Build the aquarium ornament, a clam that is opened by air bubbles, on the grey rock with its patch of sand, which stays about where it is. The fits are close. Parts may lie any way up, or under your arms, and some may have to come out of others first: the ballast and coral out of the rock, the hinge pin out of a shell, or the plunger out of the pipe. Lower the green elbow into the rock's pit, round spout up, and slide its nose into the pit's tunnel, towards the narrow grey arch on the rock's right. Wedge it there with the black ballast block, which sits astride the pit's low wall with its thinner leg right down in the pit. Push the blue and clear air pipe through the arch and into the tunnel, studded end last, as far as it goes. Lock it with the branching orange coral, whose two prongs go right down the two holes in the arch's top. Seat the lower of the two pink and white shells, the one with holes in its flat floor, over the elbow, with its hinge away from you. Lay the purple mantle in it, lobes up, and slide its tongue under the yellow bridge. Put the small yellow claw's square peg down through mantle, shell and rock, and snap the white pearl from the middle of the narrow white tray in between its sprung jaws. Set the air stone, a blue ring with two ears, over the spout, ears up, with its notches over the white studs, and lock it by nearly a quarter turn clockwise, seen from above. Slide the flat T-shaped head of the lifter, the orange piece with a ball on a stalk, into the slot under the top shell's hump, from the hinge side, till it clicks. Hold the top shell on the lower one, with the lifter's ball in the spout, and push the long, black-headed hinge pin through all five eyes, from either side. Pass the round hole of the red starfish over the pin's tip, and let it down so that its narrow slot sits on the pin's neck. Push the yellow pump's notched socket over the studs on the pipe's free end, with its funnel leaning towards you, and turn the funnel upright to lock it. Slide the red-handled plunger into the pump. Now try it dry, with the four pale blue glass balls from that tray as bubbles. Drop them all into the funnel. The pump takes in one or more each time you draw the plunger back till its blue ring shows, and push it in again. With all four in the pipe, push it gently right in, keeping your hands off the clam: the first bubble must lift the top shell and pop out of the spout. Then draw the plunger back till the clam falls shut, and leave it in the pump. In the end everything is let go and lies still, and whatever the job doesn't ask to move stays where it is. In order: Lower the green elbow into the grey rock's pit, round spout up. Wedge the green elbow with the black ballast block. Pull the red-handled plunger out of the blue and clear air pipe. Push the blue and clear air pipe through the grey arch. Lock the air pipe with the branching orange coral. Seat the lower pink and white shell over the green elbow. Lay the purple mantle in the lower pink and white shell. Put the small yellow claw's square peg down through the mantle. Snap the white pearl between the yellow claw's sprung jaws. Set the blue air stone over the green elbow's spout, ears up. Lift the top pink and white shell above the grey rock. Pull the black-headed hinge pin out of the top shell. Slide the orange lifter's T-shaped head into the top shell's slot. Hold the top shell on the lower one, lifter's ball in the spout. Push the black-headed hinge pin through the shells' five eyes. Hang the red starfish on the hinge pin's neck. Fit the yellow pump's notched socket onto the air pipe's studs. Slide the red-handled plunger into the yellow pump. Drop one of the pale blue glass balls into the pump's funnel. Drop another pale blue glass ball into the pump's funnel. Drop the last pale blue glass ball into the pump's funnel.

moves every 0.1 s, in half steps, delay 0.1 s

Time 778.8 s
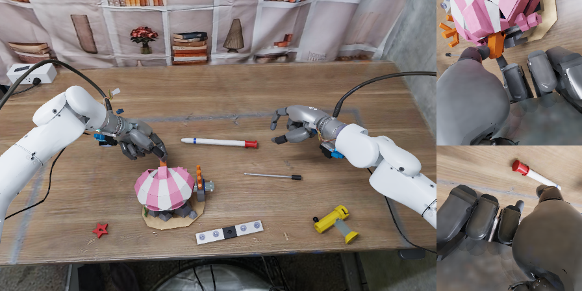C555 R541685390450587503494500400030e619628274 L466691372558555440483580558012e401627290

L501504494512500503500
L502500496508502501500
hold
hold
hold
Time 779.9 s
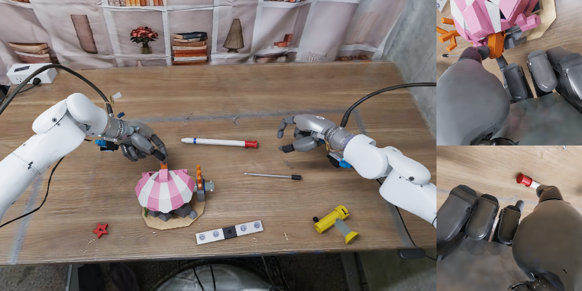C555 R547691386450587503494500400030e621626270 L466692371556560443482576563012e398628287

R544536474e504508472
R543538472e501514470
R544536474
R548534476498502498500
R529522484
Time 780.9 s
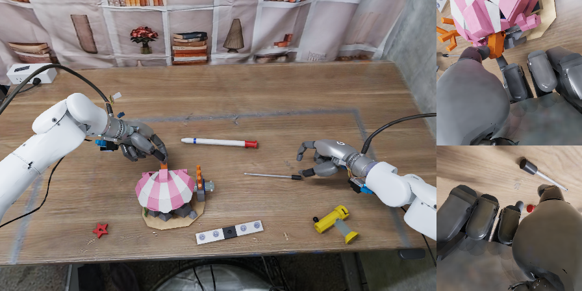C555 R563704375452587502493498400033e622627261 L466692371556560443482576563012e398628287

R515510493
R515508493e495514488
R513508493498500498500e493518487
R514508495
R512502501
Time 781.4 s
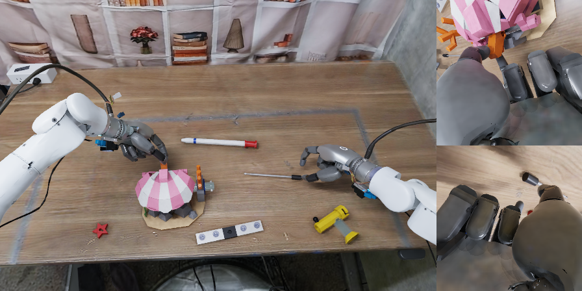C555 R565707373452588501493497400033e622629259 L466692371556560443482576563012e398628287

R506502501
hold
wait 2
R510460523516498499500
R518420546532496497500
R527400561539496493500
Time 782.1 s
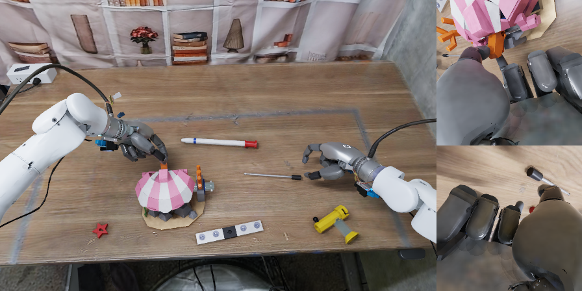C555 R568700377453588510495508401033e622629259 L466692371556560443482576563012e398628287

R527402559539496495500e500500500
R525404556539494495500e494510501
R529402559539496495500
R531394563539498495500
R529396563538496497500
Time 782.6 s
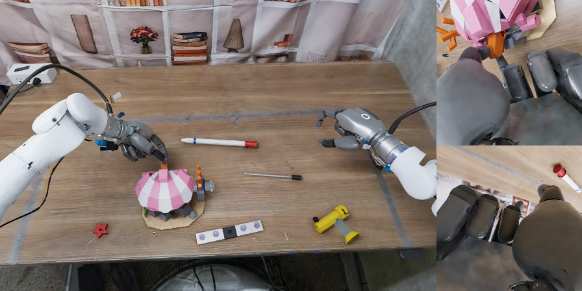C555 R573678390456583534500538408033e622628260 L466692371556560443482576563012e398628287

R517438538522498498500
R509478517506500501500
Re496508500
Re496508498
hold
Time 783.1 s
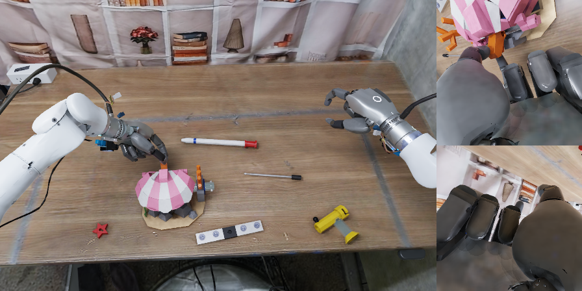C555 R576668396456578544502550413033e622628263 L466692371556560443482576563012e398628287

R502496502
hold
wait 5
R493526485492502501500
R484550471482504502500
R477568458476504502500
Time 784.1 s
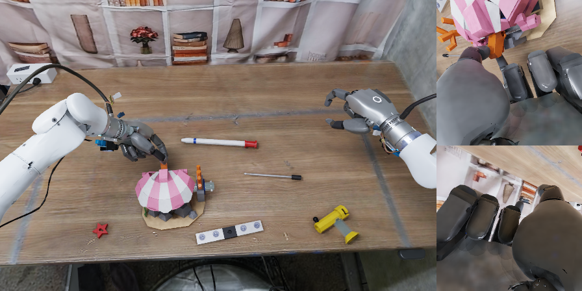C555 R576670395456580542500547412033e621628262 L466692371556560443482576563012e398628287

R483546468484500501500
R484544471486500503500
R485554469480502504500
R479570458476504502500
R485548469484502501500
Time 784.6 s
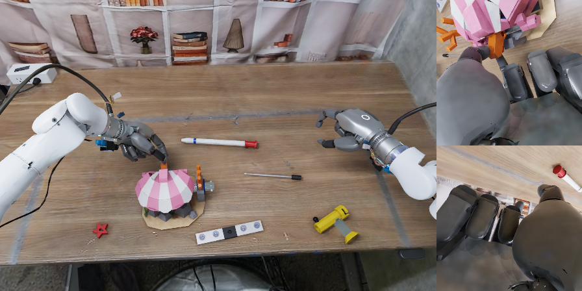C555 R572683387456585529497531405033e622630258 L466692371556560443482576563012e398628287

R483546468484502503500
R483556466480502504500e491518487
R477566460478502504500e491520487
R484548471484502503500
R488536477488502501500
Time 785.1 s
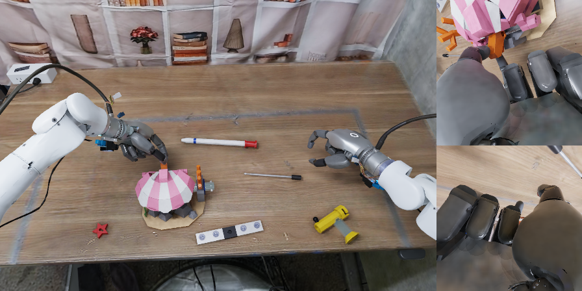C555 R568697379454587516494514401033e620632256 L466692371556560443482576563012e398628287

R488536477488502501500
R486536477488500501500
R488530481490500501500
R491522485492502501500
R493518489494502501500
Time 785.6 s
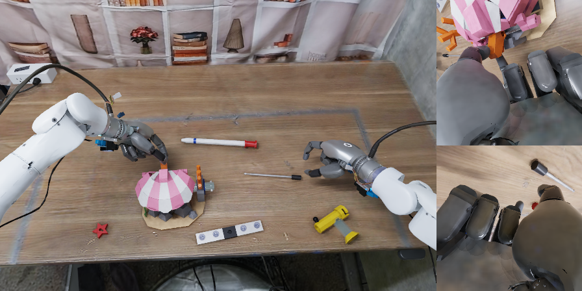C555 R566704376454588509492506400033e620634255 L466692371556560443482576563012e398628287

R493516489494500501500
R493516487494500501500
R497514492
R495516492496500502500
R495514492
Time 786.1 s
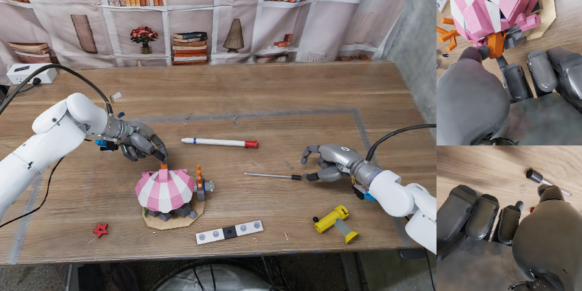C555 R565707374453588506492502400033e619634255 L466692371556560443482576563012e398628287

R496506496
hold
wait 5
R492514499
R486524499
R488526497
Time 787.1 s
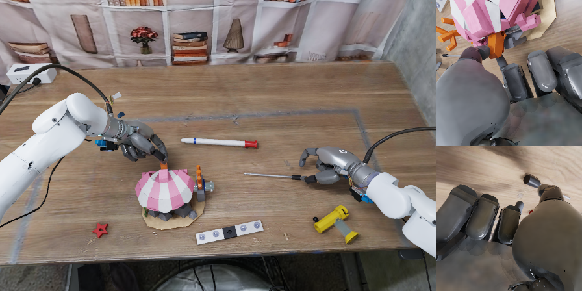C555 R564709373452588505492501400033e618636255 L466692371556560443482576563012e398628287

R492520499
R494516501
R494516501
R496512500
R496510500
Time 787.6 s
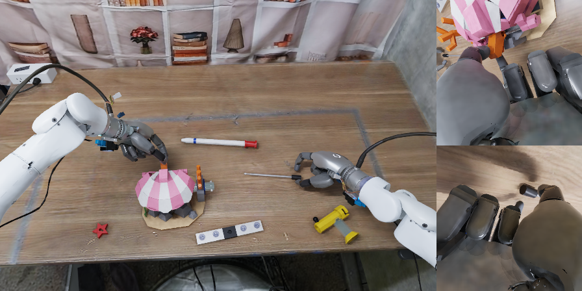C555 R562714373452588505492501400033e616639256 L466692371556560443482576563012e398628287

R496512502
R494514501
R496510502
R500504500500500498472
R504502500500500498472
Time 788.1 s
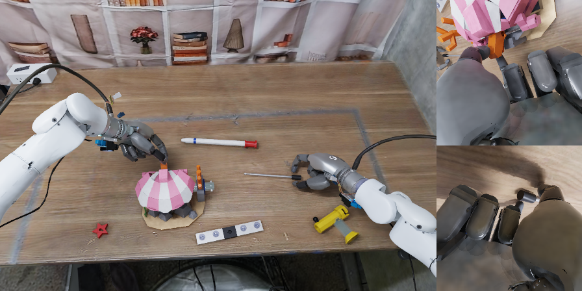C555 R560716373452588505492501400025e615640256 L466692371556560443482576563012e398628287

R502500500500500498493
hold
hold
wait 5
R494480499496500500500
R484456501494498499500 L500500498498502500500
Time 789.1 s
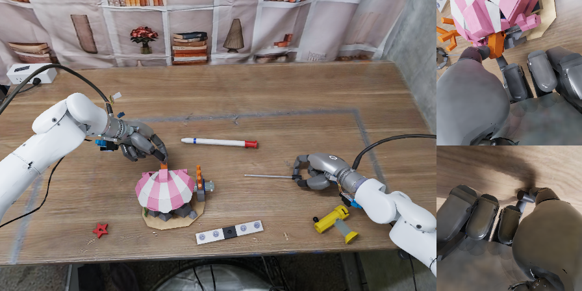C555 R560716373453588504492500400012e616640256 L466692371556560443482576563012e398628287

R462442503492496501500
R446442501488494503500
R450454502490494503500
R447456506488494503500
R438462503482492502500
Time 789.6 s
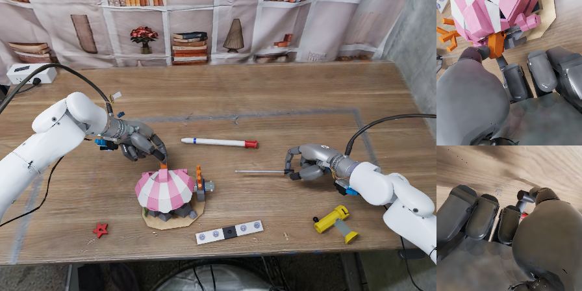C555 R552706372453588493495489401012e617637259 L466692371556560443483576562012e398628287

R430460502484492503500
R425466504484492503500
R424474502482492502500
R428476502482492504500
R451480504490494503500
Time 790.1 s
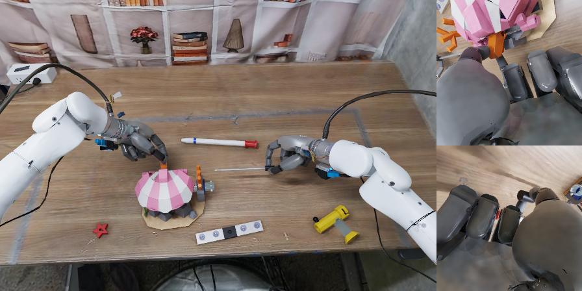C555 R535699371453584473502470405012e613639270 L466692371556560442483576562012e399628287

R461490505492496501500
R464498501490496501500
R462498501492494501500
R472498504494496501500
R478498502494498501500
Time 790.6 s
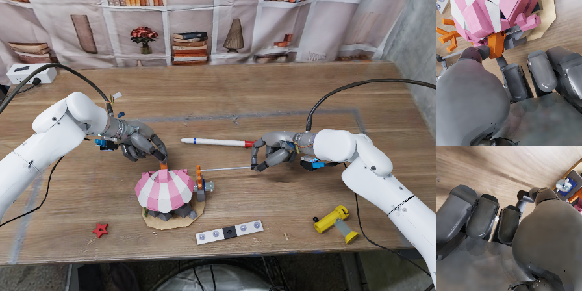C555 R527698371454582466505464407012e608641276 L466692370556560442483576562012e399628287

R480498500
R480498502496498502500
R480498500494498501500
R482496502
R484496501498498500500
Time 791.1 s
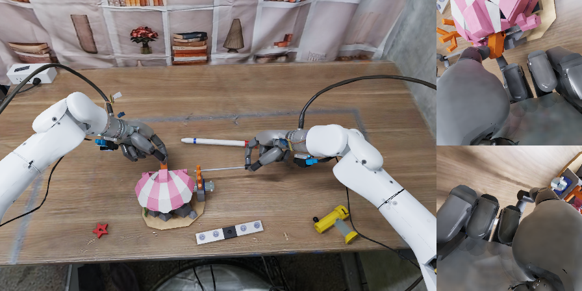C555 R523699371454580461506459409012e606642280 L466692370556560442483576562012e399628287

R490498501
R494498501
hold
R496498500
R496498500
R496498500
R496498502
hold
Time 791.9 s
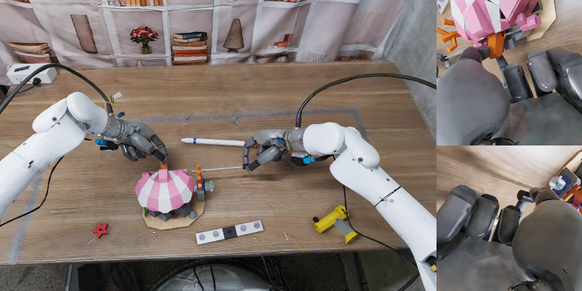C555 R522698371454580460507459409012e605642281 L466692370556560442483576562012e399628287

hold
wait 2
R494502499504500500500
R488502499508498501500
R488502495506498503500
R492502495
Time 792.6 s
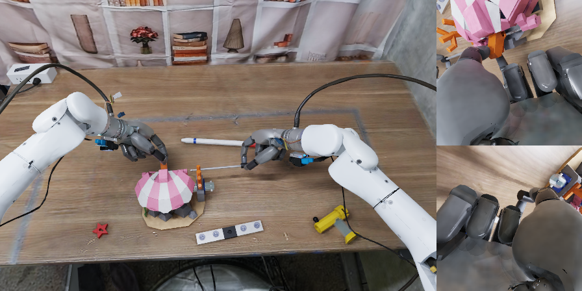C555 R520698372454581463508462408012e605643281 L466692370556560442483576562011e399628287

hold
hold
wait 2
R496498500 L500498502
R492498499498500500500
R490500499
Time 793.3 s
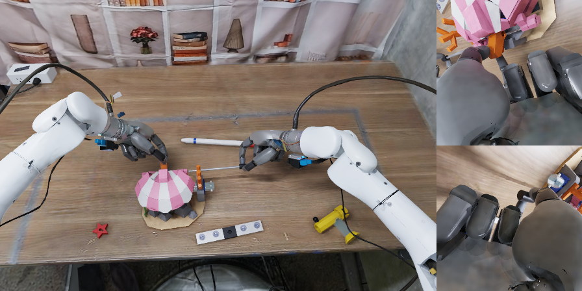C555 R519698371454580463508462408012e604643280 L466692371556560442483576562011e399628287

R488500499
R486500499
R484500497
R490500499
R490500499
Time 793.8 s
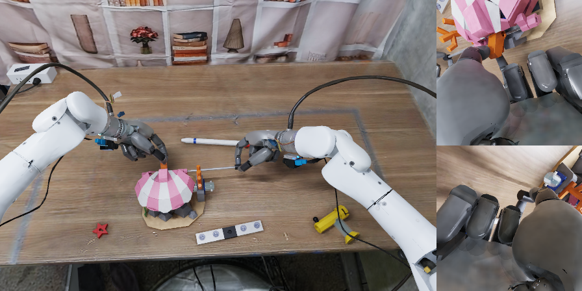C555 R516698371454580462508461408012e603644281 L466692371556560442483576562011e399628287

R488500499
R488500499
R494500499
hold
hold
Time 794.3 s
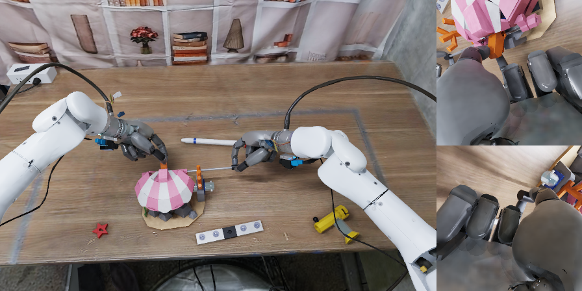C555 R514698370454580462508461408012e602645281 L466692371556560442483576562011e399628287

hold
R484500499
R470500497
R472498496
R478500496
R480500498
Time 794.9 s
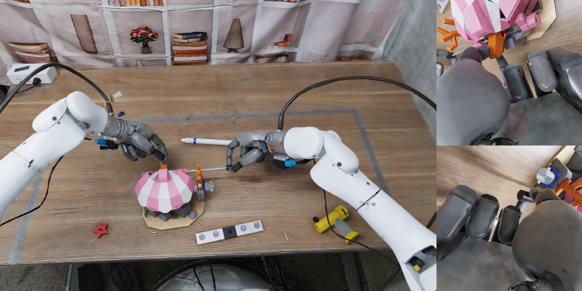C555 R510698370454580462508461408012e600646282 L466692371556560442483576562011e399628287

R478500498
R482500498
R484498499
R488498499
R488500499
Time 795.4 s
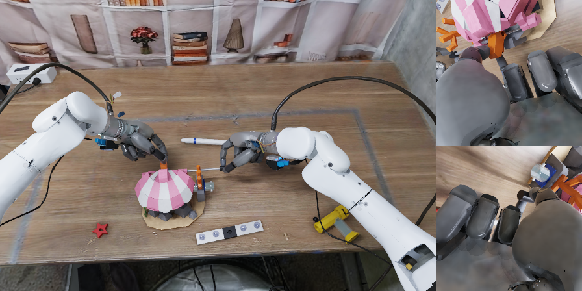C555 R506698370454580462508461408012e598647283 L466692371556560442483576562011e399628287

R486500499
R488500497
R494498499
hold
hold
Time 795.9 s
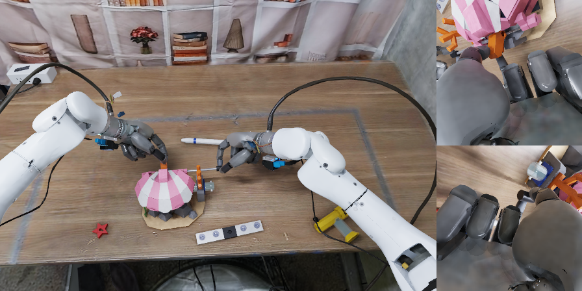C555 R503698369454580462508461408012e597647284 L466692371556560442483576562011e399628287

hold
R484500499
R468500495498498500500
R474500496
R478500498
R478502498
R476500496
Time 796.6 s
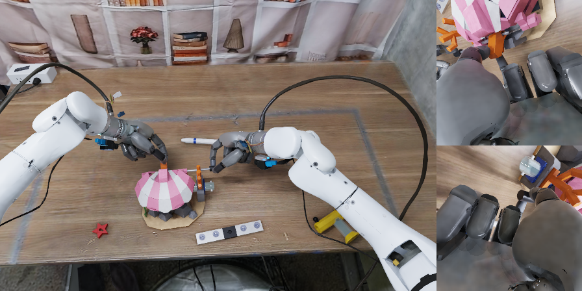C555 R498698369454580461509461408012e594648286 L466692371556560442483576562011e399628287

R482502496
R484500497
R484500499
R488500499
R490502499
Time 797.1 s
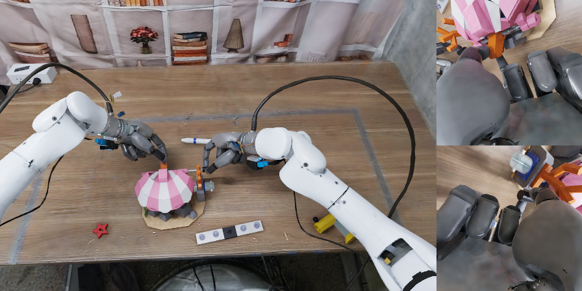C555 R493698368454580461509461408012e591649287 L466692371556560442483576562011e399628287

R488502499
R490502499
R496500500
hold
hold
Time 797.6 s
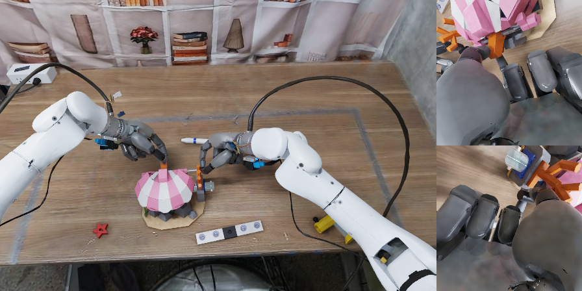C555 R491698368454580461509461408012e590649288 L466692371556560442483576562011e399628287

hold
R500502500500500498521
R500502500500500498521
R500500498500500500511
hold
hold
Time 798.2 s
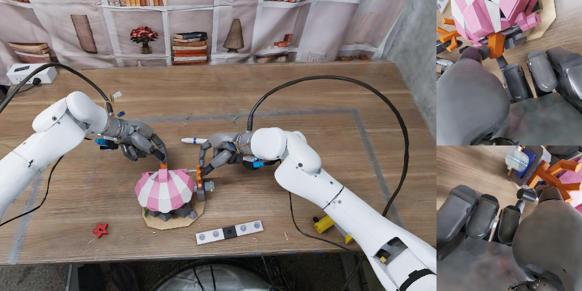C555 R491698368455580461509461408027e590649288 L466692371556560442483576562011e399628287

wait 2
R514494503
R525488508
R535480511502498502500
R535474509503496506500
R532474505507494517490
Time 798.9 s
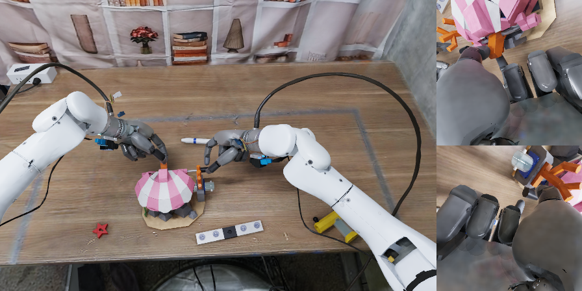C555 R496695369454580461510461408027e593648287 L466692371556560442483576562011e399628287

R524476502508492525490
R522494498510492529486
R520506496511492531491
R519526492509490531490
R519538494510490529494
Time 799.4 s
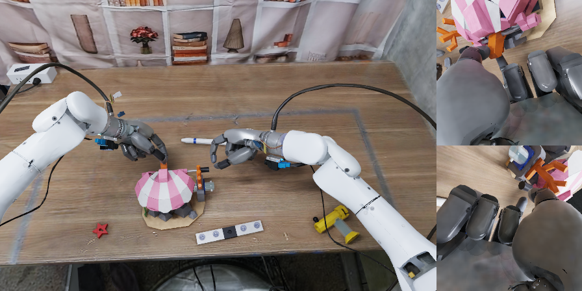C555 R500691368439570463527475407004e598649280 L466692371556560442483576562011e399628287

R506538497506494523500
R497538494503496516500
R485524493501496510500
R482512498
R488500501
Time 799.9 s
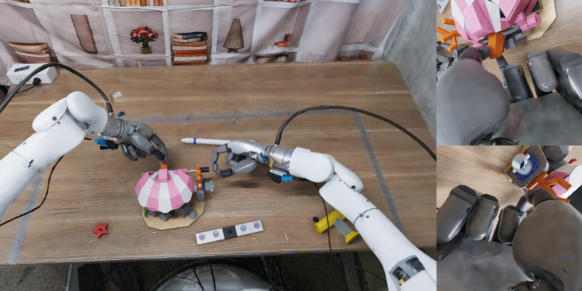C555 R499698366430561463536484408000e594652279 L466692371556560442483576562011e399628287

R488500501
R486502499
R482500498
R484500499
R484500499
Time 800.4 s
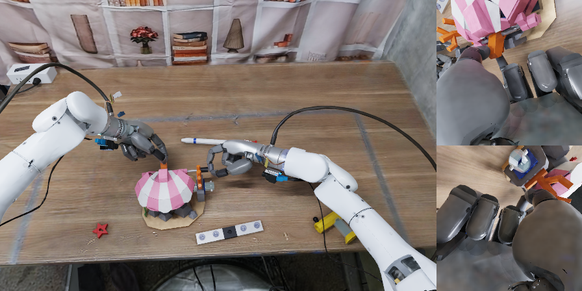C555 R496698366430561463536484408000e592653280 L466692371556560442483576562011e399628287

R484500497
R488498497
R492500499
R496502500
hold
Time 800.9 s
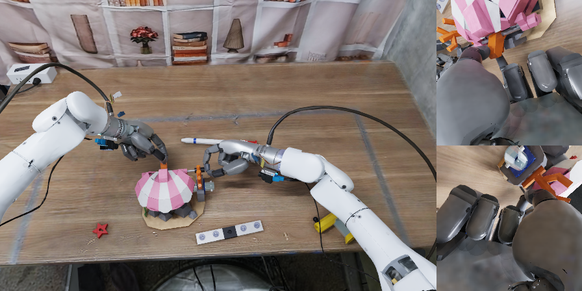C555 R494697366430561463536484408000e592653280 L466692371556560442483576562011e399628287

hold
hold
R492500499
R486500499
R486500497
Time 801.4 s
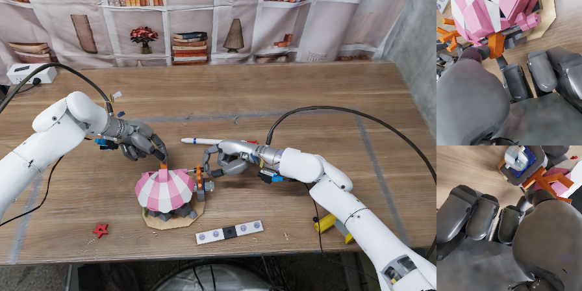C555 R493698366430561463535484408000e591653280 L466692371556560442483576562011e399628287

R486498497
R486498499
R486498499
R488498497
R488498497
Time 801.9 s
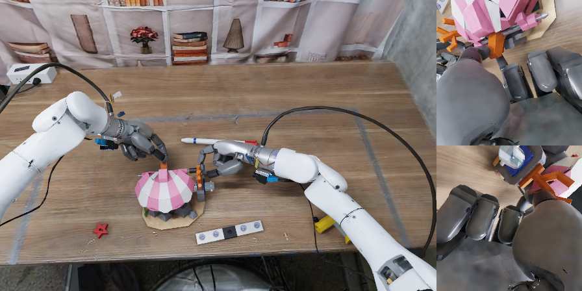C555 R490698365430561463535484408000e590654280 L466692371556560442483576562011e399628287

R490498497
R494500497
hold
hold
hold
